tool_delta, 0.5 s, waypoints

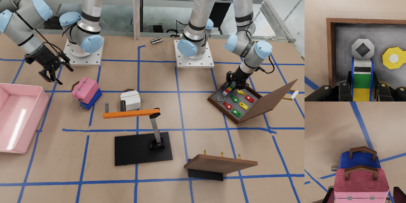R -382 685 520, 47 87 -18, 36 0 93, 88. L 528 811 587, 0 100 0, 67 0 -74, 31. Camera 838, 5 86 50, 100 -6 0

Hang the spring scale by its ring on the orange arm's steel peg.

R425505438498515464468 L497499456500500503469
